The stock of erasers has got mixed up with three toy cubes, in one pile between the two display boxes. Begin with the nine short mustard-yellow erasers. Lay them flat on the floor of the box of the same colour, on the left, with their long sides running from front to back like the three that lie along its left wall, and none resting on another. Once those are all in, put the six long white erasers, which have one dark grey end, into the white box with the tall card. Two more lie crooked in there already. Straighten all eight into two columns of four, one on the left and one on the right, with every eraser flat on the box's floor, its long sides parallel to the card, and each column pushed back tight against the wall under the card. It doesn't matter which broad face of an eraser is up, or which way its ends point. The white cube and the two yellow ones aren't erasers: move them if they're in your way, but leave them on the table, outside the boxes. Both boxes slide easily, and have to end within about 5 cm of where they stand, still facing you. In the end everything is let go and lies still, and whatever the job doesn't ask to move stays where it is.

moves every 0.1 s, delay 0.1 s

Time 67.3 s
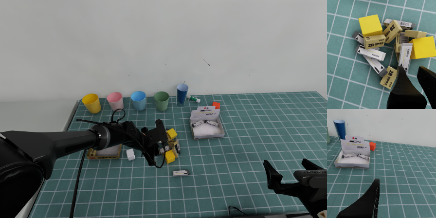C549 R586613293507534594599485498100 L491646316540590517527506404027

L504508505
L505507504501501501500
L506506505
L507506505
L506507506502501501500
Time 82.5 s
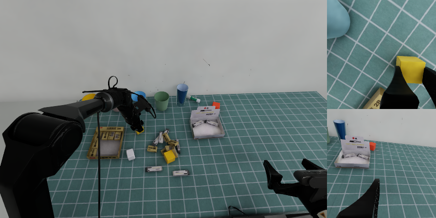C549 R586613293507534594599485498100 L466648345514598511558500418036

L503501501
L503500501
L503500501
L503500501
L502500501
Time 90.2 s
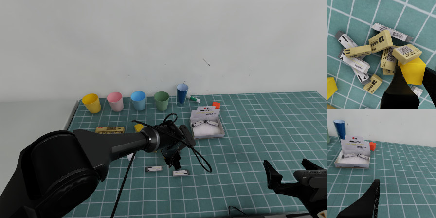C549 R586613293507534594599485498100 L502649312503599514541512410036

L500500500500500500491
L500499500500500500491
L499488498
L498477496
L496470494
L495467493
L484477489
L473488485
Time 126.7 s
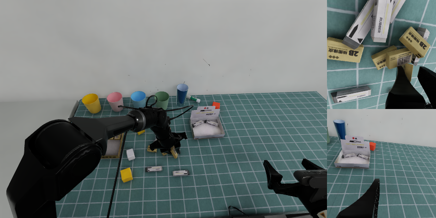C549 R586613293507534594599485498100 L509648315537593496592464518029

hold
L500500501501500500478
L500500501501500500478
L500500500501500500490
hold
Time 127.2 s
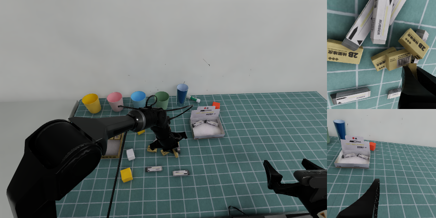C549 R586613293507534594599485498100 L509648316537593496591464518011

hold
hold
L499491498
L499482497
L509483493503500494491
L521487490506500487491
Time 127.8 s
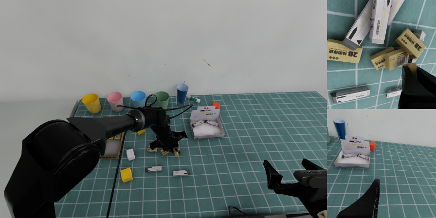C549 R586613293507534594599485498100 L509647316538592497591463518011

L531494487508500482491
L535498487509500481491
L531498490508500484491
L526497493506500488491
L521497494504500492491
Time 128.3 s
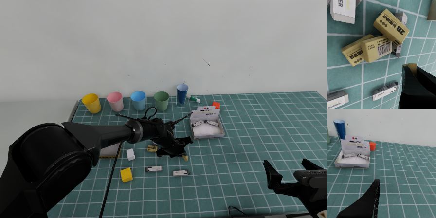C549 R586613293507534594599485498100 L519647311556583505582444514010

L518498494503500494491
L513499494502500496491
L508503496
L505506497
L504509497
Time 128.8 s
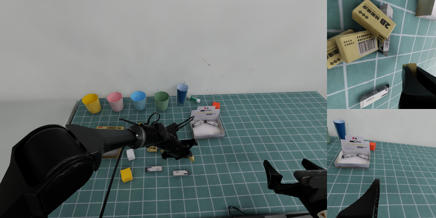C549 R586613293507534594599485498100 L524646310561579509578438512010

L504509497
L504508497
L503505497
L503503497
L503502496
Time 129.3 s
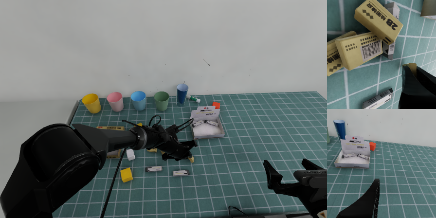C549 R586613293507534594599485498100 L524649310561579509578438512010

L503502496
L502502496
L502502496
L502501496
L502502497
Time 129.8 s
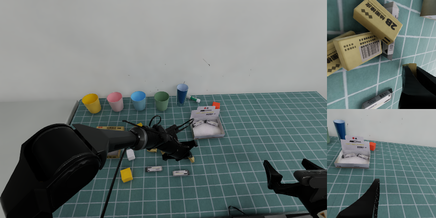C549 R586613293507534594599485498100 L524649310561578510577438512010

L501501497
L501501497
L501501498
L501501498
L500501498
L500501498499500501514
L500501498499500501508
L496496498499500501505
L491488501
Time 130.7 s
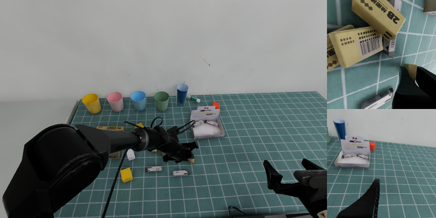C549 R586613293507534594599485498100 L525650309560579508578439513018

L489483502
L489481504
L492483505498493502500
L494487506495487505500
L496490507493482507500
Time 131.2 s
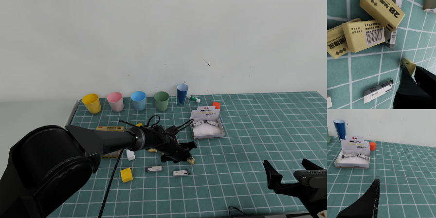C549 R586613293507534594599485498100 L522648308557582508580443519018

L500489507492481507500
L501488507492481507500
L501489507492481508500
L500492506492481509500
L500495506491481509500
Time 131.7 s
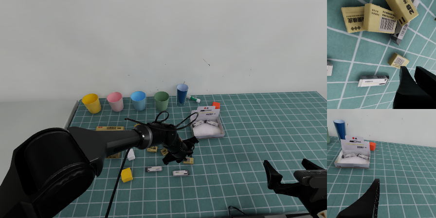C549 R586613293507534594599485498100 L522646308546588509578455543018

L500495506491480509500
L500495506491480509500
L500494505491480509500
L499494505491480509500
L499494505491481509500
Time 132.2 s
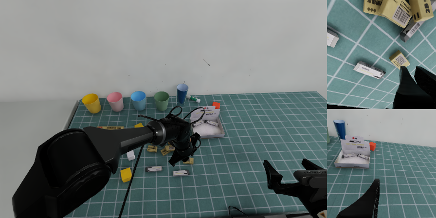C549 R586613293507534594599485498100 L524645308531595506569473568018

L499494505491481509500
L499495505491481510500
L499494504491480510500
L500494504493484508500
L500494504495487506500
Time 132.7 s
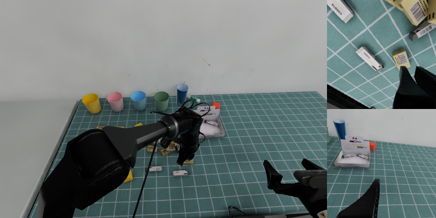C549 R586613293507534594599485498100 L525645309516599498550494587018

L500494505498492503500
L499494505500495502500
L499494505
L499494505
L498494506
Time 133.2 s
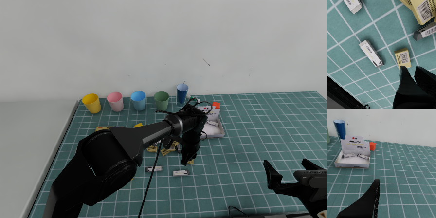C549 R586613293507534594599485498100 L525645309513599496544498590018

L498494506
L498495505
L498496504
L499497503
L499497503
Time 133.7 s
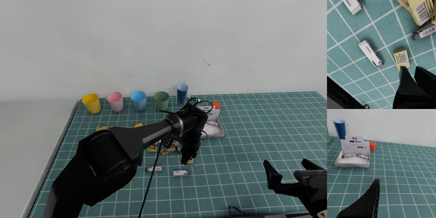C549 R586613293507534594599485498100 L525645309512599497544497590018

L499497502
L500498501
hold
hold
hold
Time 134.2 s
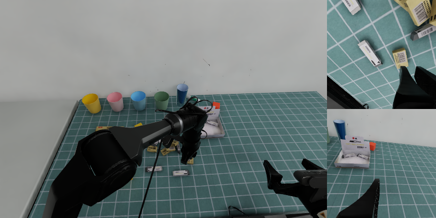C549 R586613293507534594599485498100 L525644310513599497544497590018

L500500500500508500520
L500501500501516500520
L500502500501522500511
L500504499501524500500
L500505499502524500500
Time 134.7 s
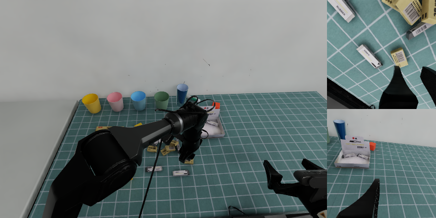C549 R586613293507534594599485498100 L525643310513599496557495582038

L499507498502524500500
L499508499502525501500
L499508499502525501500
L499509499502525501500
L500508498502525501500
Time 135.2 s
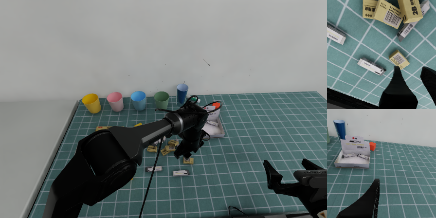C549 R586613293507534594599485498100 L524643310513599495580493560038

L501508498502525501500
L501508497502525501500
L502508497502525501500
L502508496501526501500
L503508496501526501500
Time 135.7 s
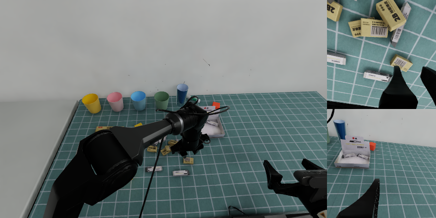C549 R586613293507534594599485498100 L523644310511599495594491532038

L503508496501526501500
L503507495502526501500
L503507495502526501500
L503507495502526501500
L503507495502526501500
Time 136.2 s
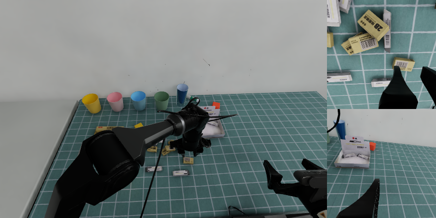C549 R586613293507534594599485498100 L522645310509599494600491500038

L502508495502526501500
L502508496501526501500
L502509496501526501500
L502509495501526502500
L503509495502525502500
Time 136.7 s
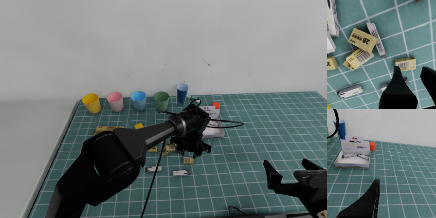C549 R586613293507534594599485498100 L522646310506600494594492467038

L503509495501525502500
L503508495501526501500
L503508496501526501500
L503507496501526501500
L503508495501526502500
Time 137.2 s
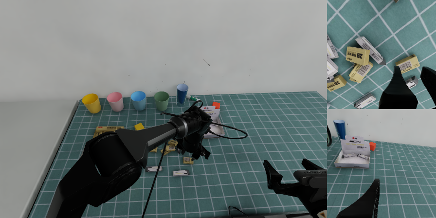C549 R586613293507534594599485498100 L521647310503600494579494439038

L503508495501526501500
L503508495501526501500
L503508495501526501500
L503508495501526501500
L503509494502526501500
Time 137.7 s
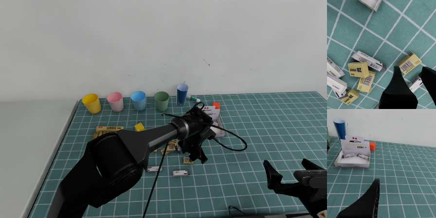C549 R586613293507534594599485498100 L521647310500600495555495416038

L503509495502526500500
L503509495502526500500
L504507496502526500500
L504505496502526500500
L504504496502526500500
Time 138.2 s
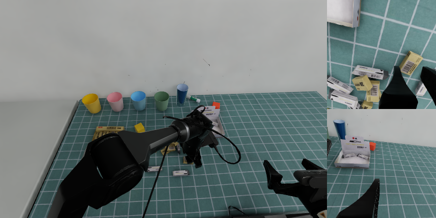C549 R586613293507534594599485498100 L520649310498600497525497403038

L504504496502526499500
L504505496502526499500
L504508496501519499500
L504510496501513499500
L503511496500508499500
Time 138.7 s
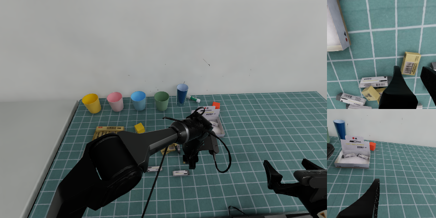C549 R586613293507534594599485498100 L520650311498600499495499400038

L503513495500506500500
L503514495500506500500
L503514495500505500500
L503513495500504500500
L503510495500503500500
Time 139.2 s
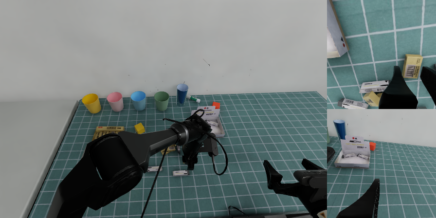C549 R586613293507534594599485498100 L521652311498600500490500400038

L503509495
L502508495
L502508495
L502507496
L501504497
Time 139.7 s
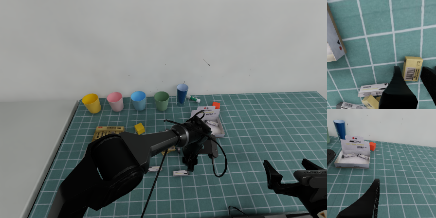C549 R586613293507534594599485498100 L521654311499600500489500401038

L501502498
hold
hold
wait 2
L500500500500500500477
L500500500500500500477
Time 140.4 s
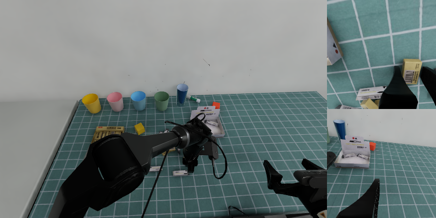C549 R586613293507534594599485498100 L521655310498600500488500401033

L500500500500500500488
L500500500500500500494
L500500500500500500495
L500500500500500500495
L496490501500498500505
L493480502500495500500
L483473504499488500500
L475470506499480500500
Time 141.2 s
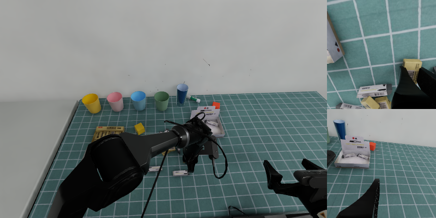C549 R586613293507534594599485498100 L521651310499600500490500401021

L468474508499475500500
L464478509499473500500
L463484509499473500500
L463488509500474500500
L462492509500474500500
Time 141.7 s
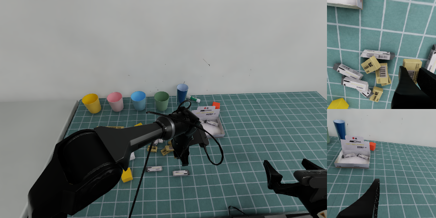C549 R586613293507534594599485498100 L508644311498600499523499403021

L462494510500474500500
L463495512501474499500
L464496512501475499500
L464496512501475499500
L463496512501475499500
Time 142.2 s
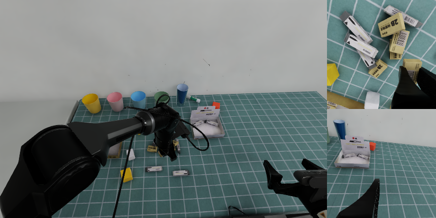C549 R586613293507534594599485498100 L494643313498600497551499414021

L463496512501475499500
L463496512502475499500
L464496511502474499500
L464496511502474499500
L463497511501475499500
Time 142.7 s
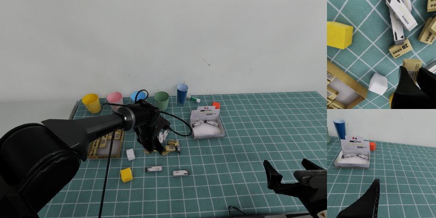C549 R586613293507534594599485498100 L479643316499600497578499438021

L462497511501475499500
L462497511501475499500
L463496511501475499500
L463496510502475499500
L463496510502474499500
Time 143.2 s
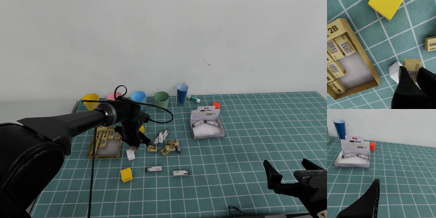C549 R586613293507534594599485498100 L465643318499600497593500462021

L464497510501474499500
L464498510501474499500
L463500509501480499500
L465502508501485499500
L470502507501490499500
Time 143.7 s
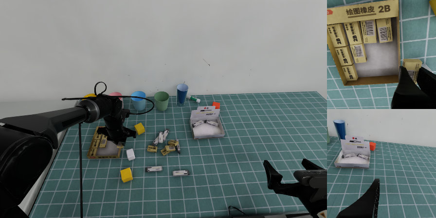C549 R586613293507534594599485498100 L450644322499600498600500493021

L476502506501492499500
L481502505501494499500
L484503504500495499500
L488503503500496499500
L490503502
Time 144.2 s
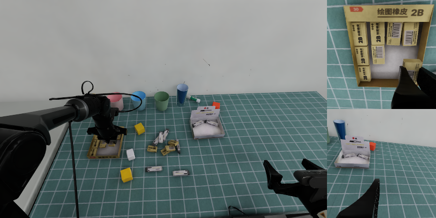C549 R586613293507534594599485498100 L443645323500600499600500500021

L491503503
L490503503
L490503502
L490503502
L493502502
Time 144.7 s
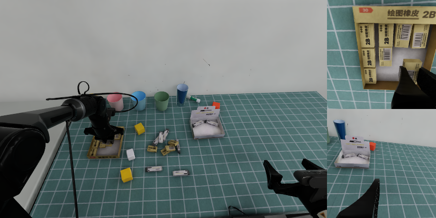C549 R586613293507534594599485498100 L439646324500600499600500501021

L496502501
L498501501
hold
hold
hold
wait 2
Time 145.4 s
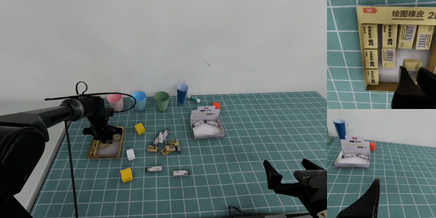C549 R586613293507534594599485498100 L438646324500600498600500502021

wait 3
L500503501
L500505501
L500508501500499501500
L500509500
L499510498
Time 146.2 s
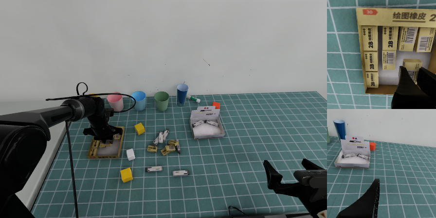C549 R586613293507534594599485498100 L438648325501600499600499503021

L499510498
L500510498500498501500
L500510498
L500510498
L499509499
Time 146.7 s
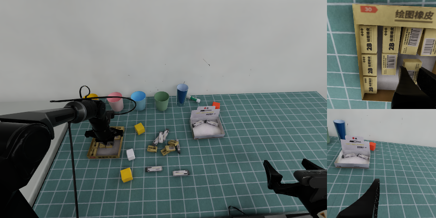C549 R586613293507534594599485498100 L438652325501600499600499505021

L497506501500499502500
L495504502
L493502504
L493501506
L493499506
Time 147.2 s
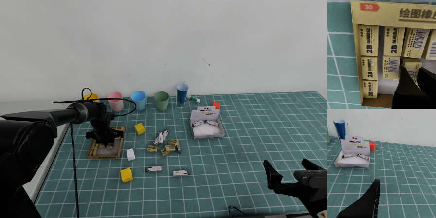C549 R586613293507534594599485498100 L438654325500600498600500506021

L494499505
L496499503
L497499502
L497499502
L497499502
L497499501
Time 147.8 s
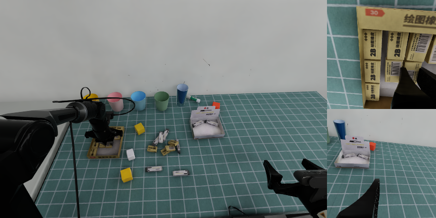C549 R586613293507534594599485498100 L437654326500600499600500507021

L498499501
hold
hold
hold
hold
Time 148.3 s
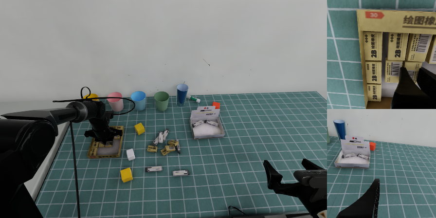C549 R586613293507534594599485498100 L436654327499600499600501506021

hold
L500499500500500500514
L500499500500500500508
L502487499
L503476498
L507476498500508500500
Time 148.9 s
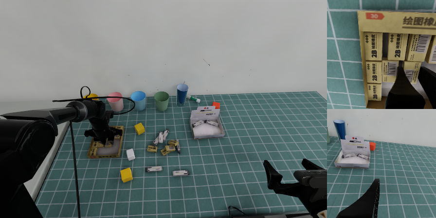C549 R586613293507534594599485498100 L436653327499600499600501506029

L510481498500516499500
L514489497500522499500
L517492496501524499500
L519493497501524498500
L520494496501524498500
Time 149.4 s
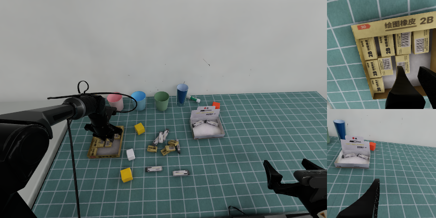C549 R586613293507534594599485498100 L438646327499600500598501480029

L520496494500524498500
L521497494500524498500
L521498493500523497500
L521498493500523497500
L521498493500523497500
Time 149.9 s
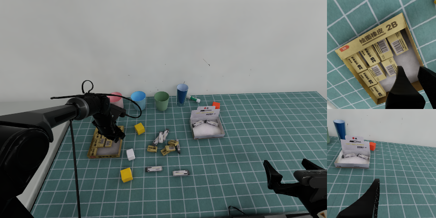C549 R586613293507534594599485498100 L443645327500600500588500453029

L521498494501524498500
L521498494501524498500
L520499495501524498500
L521499495501524497500
L521499495501524497500
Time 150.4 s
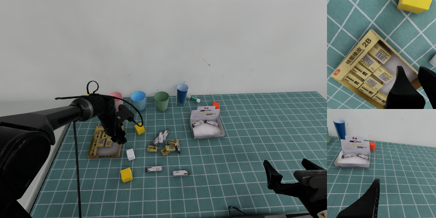C549 R586613293507534594599485498100 L449645326502600500568499427029

L521499495501524497500
L521499495501523497500
L521499495502523497500
L521499496502523497500
L521499496502524497500
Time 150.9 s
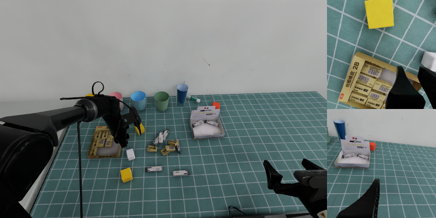C549 R586613293507534594599485498100 L455645326505600500538498407029

L521499495501524497500
L521499496501524497500
L522500496501524498500
L522500496501524498500
L521501495500523498500
